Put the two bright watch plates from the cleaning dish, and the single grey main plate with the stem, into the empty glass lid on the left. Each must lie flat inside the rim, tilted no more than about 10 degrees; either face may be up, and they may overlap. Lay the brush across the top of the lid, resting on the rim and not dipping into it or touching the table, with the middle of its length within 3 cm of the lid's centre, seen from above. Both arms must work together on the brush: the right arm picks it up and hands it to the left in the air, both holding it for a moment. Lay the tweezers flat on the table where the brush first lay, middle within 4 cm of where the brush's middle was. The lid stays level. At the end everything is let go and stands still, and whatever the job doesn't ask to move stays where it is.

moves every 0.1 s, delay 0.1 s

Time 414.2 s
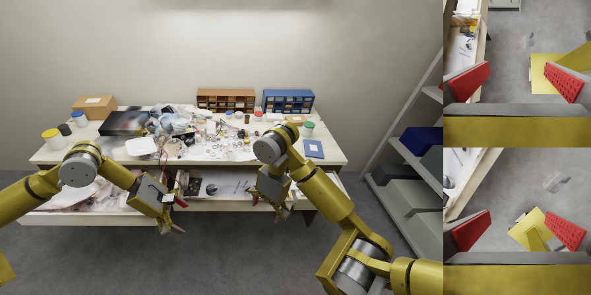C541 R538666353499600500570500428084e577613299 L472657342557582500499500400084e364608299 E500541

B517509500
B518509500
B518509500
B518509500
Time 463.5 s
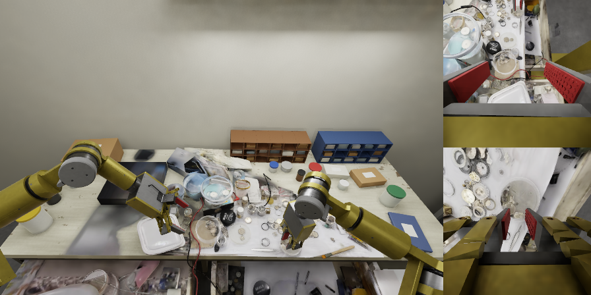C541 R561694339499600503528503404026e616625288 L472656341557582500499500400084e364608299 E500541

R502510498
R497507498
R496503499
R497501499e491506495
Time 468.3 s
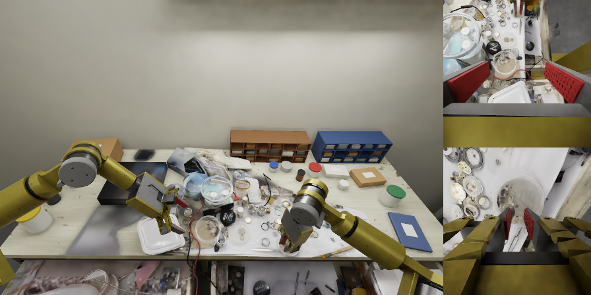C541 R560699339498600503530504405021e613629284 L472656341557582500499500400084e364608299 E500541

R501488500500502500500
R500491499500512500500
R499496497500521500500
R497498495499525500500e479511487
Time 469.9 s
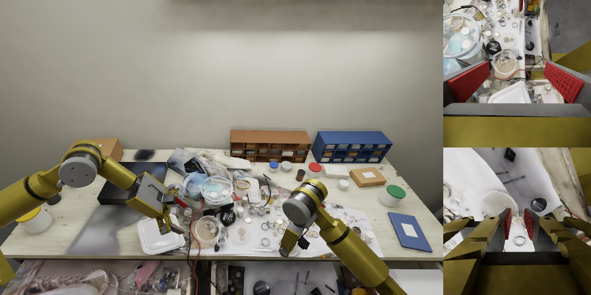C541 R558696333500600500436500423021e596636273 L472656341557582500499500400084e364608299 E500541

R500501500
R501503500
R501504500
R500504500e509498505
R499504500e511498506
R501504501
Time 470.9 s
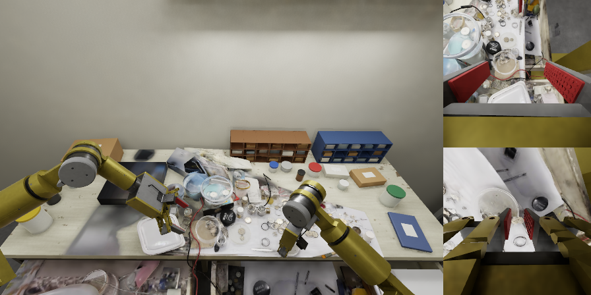C541 R558697333499600501436500423021e598635275 L472656341557582500499500400084e364608299 E500541

hold
R500497500
R500495500
R493492503500496500500
R485489507500493500500
R470493514500486500500e490484526
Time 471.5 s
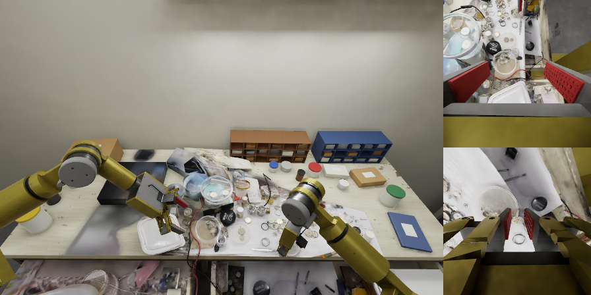C541 R556695334500600501439500421021e597633277 L472656341557582500499500400084e364608299 E500541

R457498519500480500500e485478533
R456499522501479499500
R455499521501479500500
R454499520500479500500
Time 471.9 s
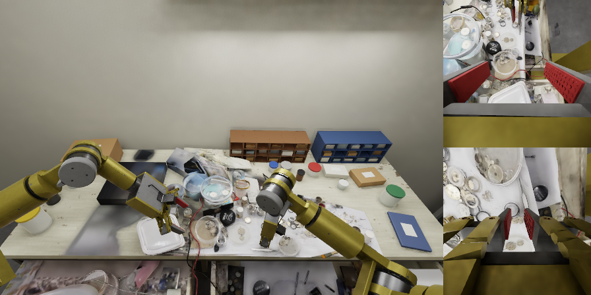C541 R538695342500600501465501406021e589624289 L472656341557582500499500400084e364608299 E500541

R454499520500479500500
R460502518500482500500
R465504516500484500500e471466518
R479507509500491500500e483478511
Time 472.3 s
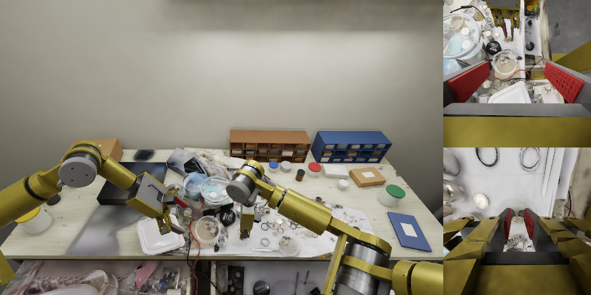C541 R520696350499600500495500400021e577612298 L472656341557582500499500400084e364608299 E500541

R493509505
R497508501
R498504500
R499502500
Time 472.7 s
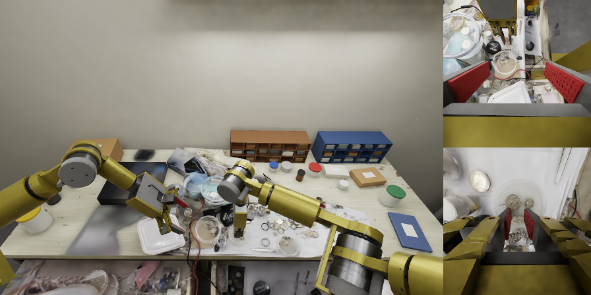C541 R516699352500600500500500400021e572607300 L472656341557582500499500400084e364608299 E500541

hold
hold
hold
R499500500500500500514
R500500500500500500507
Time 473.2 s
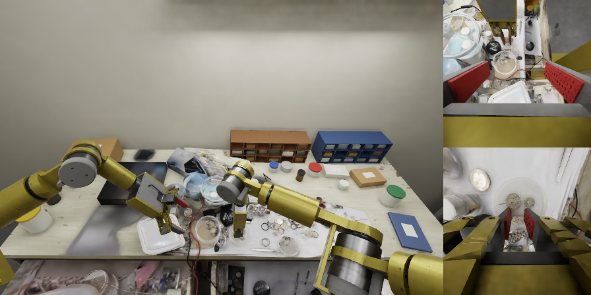C541 R515699352500600500500500400023e572607301 L472656341557582500499500400084e364608299 E500541

hold
hold
hold
hold
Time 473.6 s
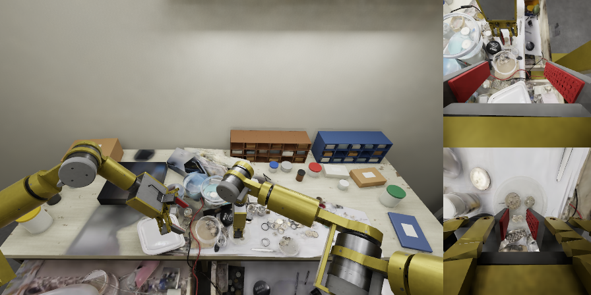C541 R515699352500600500500500400029e572606301 L472656341557582500499500400084e364608299 E500541

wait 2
R499498500
R500497500
R506492499
R512487498500499500500
R530487496500497500505
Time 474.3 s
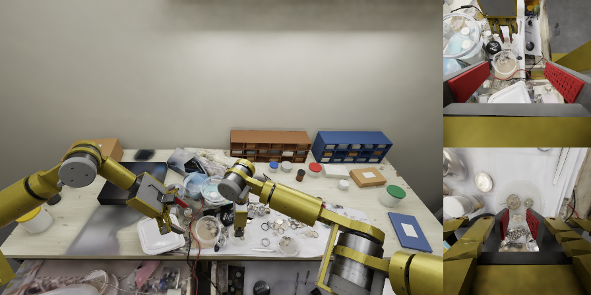C541 R517696352499600501501501400029e575608301 L472656341557582500499500400084e364608299 E500541

R546488494500496500505
R560493492501495500500
R567495490500495500500
R571497489500495500500
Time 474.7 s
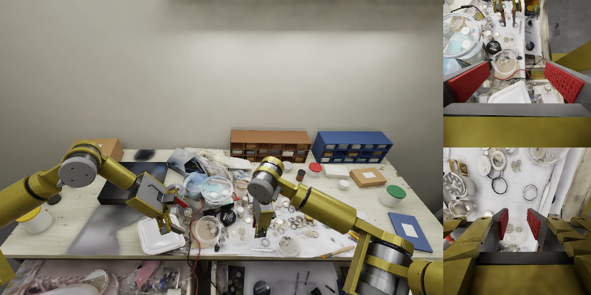C541 R537691348499600501508501400032e594616298 L472656341557582500499500400084e364608299 E500541

R572496490500494500500e553519477
R572496490500495499500e549515475
R568496489500496500500
R569496489500495500500
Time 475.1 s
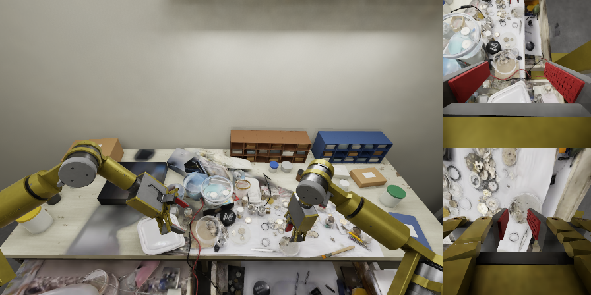C541 R568689344499600501517501401032e617622290 L472656341557582500499500400084e364608299 E500541

R570495490500495500500
R569496491500496499500
R567497491500496499500e541496472
R558499493500497500500e532496474
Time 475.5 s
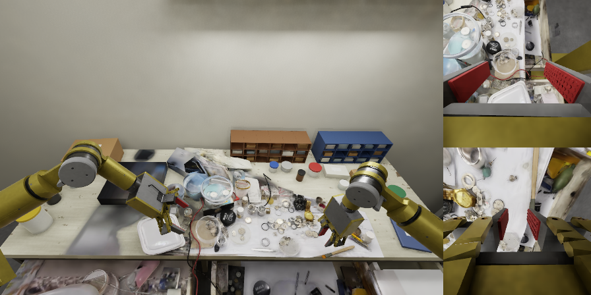C541 R597687339499600501525501403032e639621280 L472656341557582500499500400084e364608299 E500541

R550502496
R534502498
R519501499
R508501500
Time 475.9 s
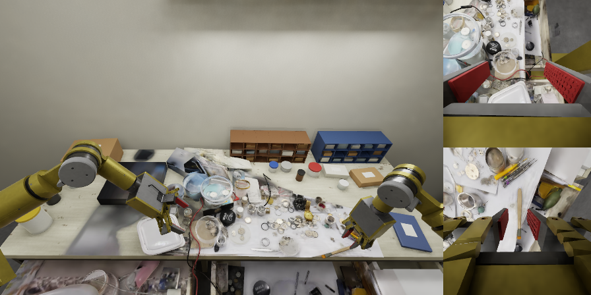C541 R615687337499600501527501404032e649618272 L472656341557582500499500400084e364608299 E500541

R502500500
hold
hold
R501507500500499500493
R503513499500499499493
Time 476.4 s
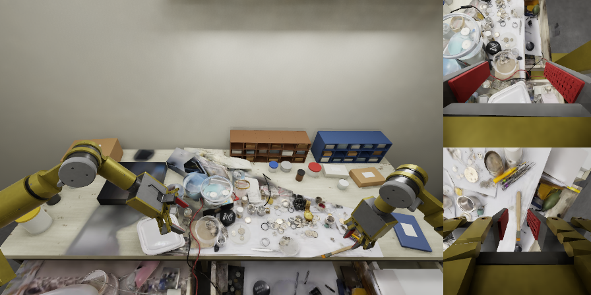C541 R616688337499600501527501404032e650618271 L472656341557582500499500400084e364608299 E500541

R504519498500500499495
R503524499
R502521498
R501517498
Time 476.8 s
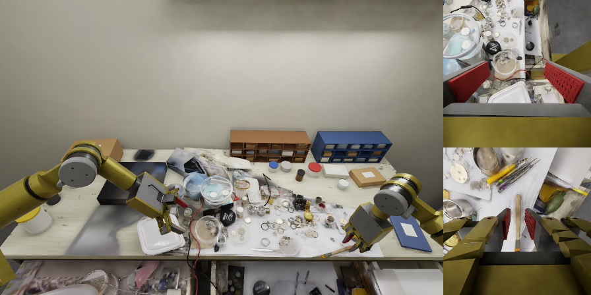C541 R617696337500600501527501404024e650620269 L472656341557582500499500400084e364608299 E500541

R500511499
R500506499
R500503500
R500502500
